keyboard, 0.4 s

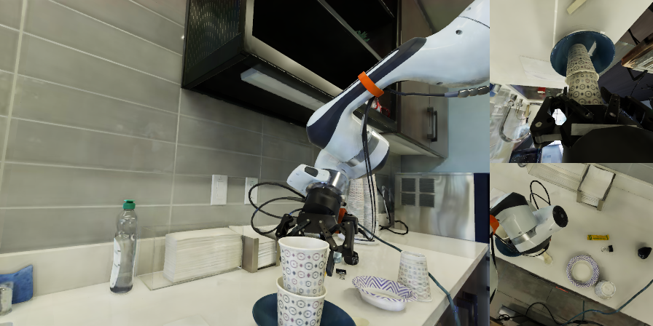R 115 145 440, -38 72 -58, 83 -1 -56, 77. Camera 295, 0 -8 100, 100 -6 0

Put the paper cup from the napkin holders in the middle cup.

> f8
